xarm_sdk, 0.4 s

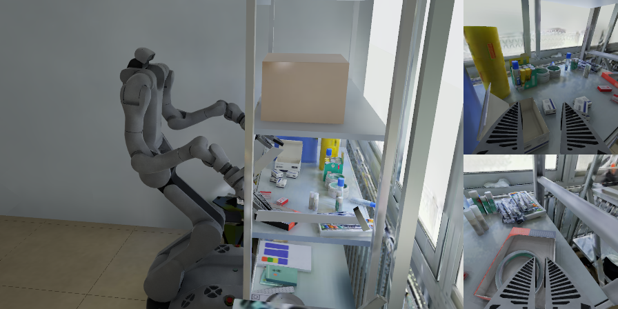R 328 -395 36, 73 -30 -62, -38 -93 0, 16. L 359 163 137, 76 -51 -41, -56 -83 0, 78. Base. Camera 308 -1878 828, -9 94 -34, 100 9 0
right.set_servo_cartesian([327.7, -394.6, 36.2, 179.9, -51.6, -22.2])
right.set_gripper_position(111)
left.set_servo_cartesian([358.9, 163.5, 136.9, -179.7, -65.7, -34.2])
left.set_gripper_position(552)
base.move(0.0, 0.0, 0.0)

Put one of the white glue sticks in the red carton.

right.set_servo_cartesian([328.9, -394.3, 37.4, 179.9, -51.6, -22.1])
right.set_gripper_position(110)
left.set_servo_cartesian([359.0, 163.4, 136.9, -179.6, -65.7, -34.3])
left.set_gripper_position(565)
base.move(-0.1, -0.1, 0.0)
